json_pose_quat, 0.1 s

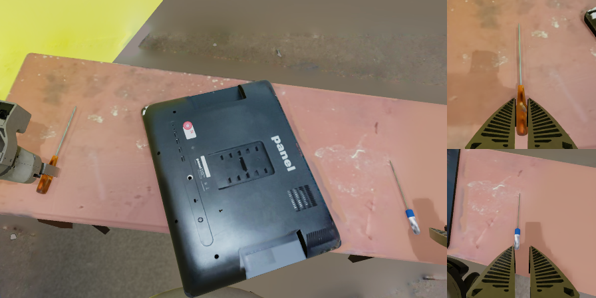R 399 -508 70, 42 3 -91, 7 -100 0, 29. L 590 326 21, 23 -6 -97, -25 -97 0, 22. Camera 303 0 713, 43 -9 -90, -7 -100 7
{"right": {"position": [0.399, -0.508, 0.070], "rotation": [0.007, -0.976, -0.035, -0.214], "gripper": 0.029}, "left": {"position": [0.590, 0.326, 0.021], "rotation": [0.015, 0.985, -0.125, 0.121], "gripper": 0.022}}

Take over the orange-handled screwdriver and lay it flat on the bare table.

{"right": {"position": [0.404, -0.505, 0.068], "rotation": [0.006, -0.976, -0.031, -0.215], "gripper": 0.030}, "left": {"gripper": 0.000}}
